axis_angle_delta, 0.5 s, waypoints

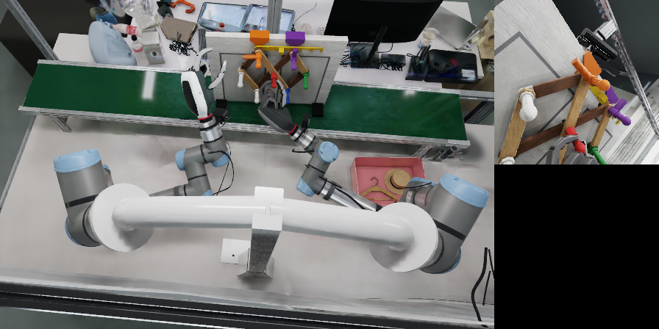R 666 -23 470, 93 -1 38, -3 99 12, 13, tips -36 114 196, -34 144 197, -24 122 123, -46 121 109, -64 115 91. L 595 181 673, 53 -64 56, 33 76 56, 51, tips 39 97 200, 35 163 201, 26 121 119, 47 120 105, 66 113 87. Camera -203 24 1623, 40 3 -92, 8 -100 0

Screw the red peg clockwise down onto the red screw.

right position: 0.1 -0.1 0.0; rotation: 1.00 0.06 0.01 23.1; gripper: 0.0; index: 0.0 0.0 0.0; middle: 0.0 0.0 0.0; little: 0.0 0.0 0.0
left rotation: 0.21 -0.80 0.55 0.1; gripper: 5.8; thumb: 0.0 0.1 0.0
